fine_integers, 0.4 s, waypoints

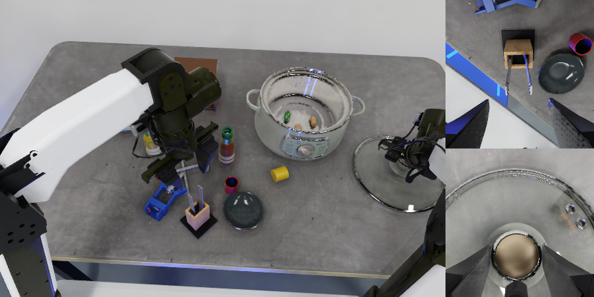R 389 -485 58, 47 -29 -84, -51 -86 1, 46. L 232 39 193, -13 -12 -98, 73 -68 -1, 52. Camera -78 -30 726, 58 2 -81, 5 -100 1
38941,-48490,5835,27658,-7611,8180,4583,23224,3922,19339,28143,12210,-2548,5179

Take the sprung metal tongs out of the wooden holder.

38911,-48198,5738,27783,-7578,8138,6652,23224,3921,19339,28158,12222,-2557,5112
